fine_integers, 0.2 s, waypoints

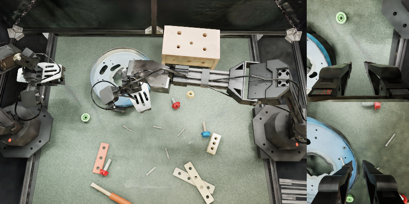R 97 41 103, 1 -2 -100, -93 -37 0, 16. L 144 325 118, 1 -19 -98, -1 98 -19, 22. Camera -181 -7 887, 32 0 -95, 2 -100 0
9670,4088,10273,25934,-17537,319,1633,14420,32498,11791,-247,31143,-3019,2210

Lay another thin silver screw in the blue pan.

6565,1969,9537,24532,-19419,279,2156,14393,32512,11766,-245,31149,-3013,2322
